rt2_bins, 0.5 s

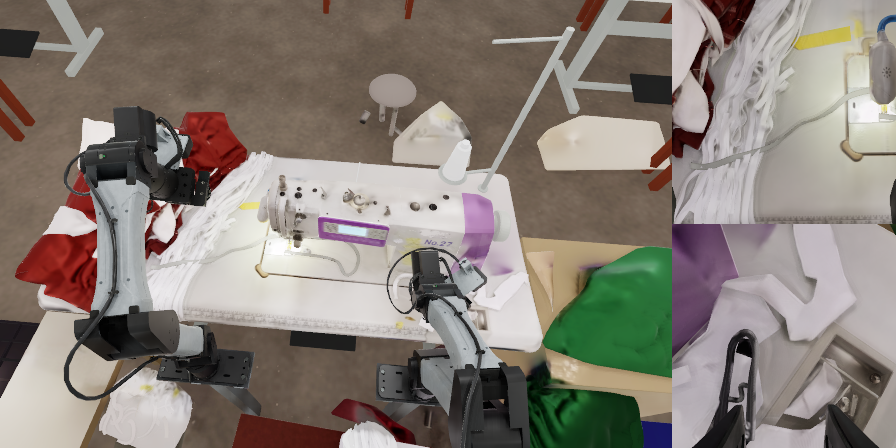R 197 -333 67, 36 -61 -71, -80 -59 10, 37. L 273 292 313, 47 0 -88, -1 -100 -1, 98. Camera -190 -45 964, 54 3 -84, 8 -100 2

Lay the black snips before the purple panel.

0 136 128 112 127 129 129 159 128 128 128 128 128 128 0
